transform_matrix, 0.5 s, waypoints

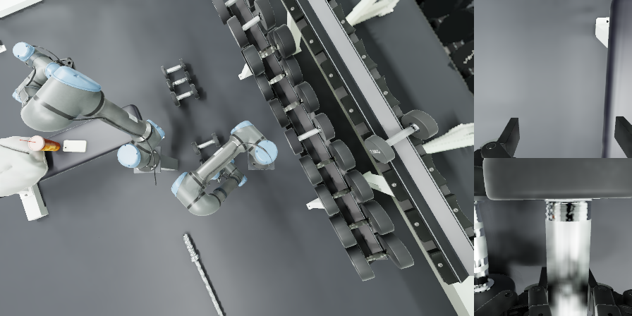R -98 -42 139, -1 1 -100, -93 -37 0, 33. L 436 703 604, 0 0 -100, -93 -37 0, 87. Camera -127 -185 1708, 10 -1 -99, -3 -100 1
right matrix: 0.373 -0.928 -0.010 -0.098 -0.928 -0.373 0.013 -0.042 -0.016 0.005 -1.000 0.139; gripper: 0.033
left matrix: 0.374 -0.928 0.001 0.436 -0.928 -0.374 -0.002 0.703 0.002 0.000 -1.000 0.604; gripper: 0.087

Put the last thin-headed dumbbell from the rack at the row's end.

right matrix: 0.372 -0.928 -0.007 -0.101 -0.928 -0.372 0.009 -0.054 -0.011 0.004 -1.000 0.061; gripper: 0.000
left matrix: 0.374 -0.928 0.001 0.436 -0.928 -0.374 -0.001 0.703 0.001 -0.001 -1.000 0.604; gripper: 0.088
